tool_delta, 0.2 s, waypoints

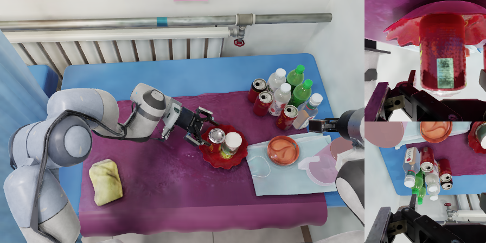R 390 739 365, -2 87 49, -100 0 -4, 88. L 106 1043 466, 85 39 -35, 38 1 93, 88. Camera 1142, -2 89 45, 100 2 0

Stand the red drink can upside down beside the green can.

R500500500 L471494439500500500499
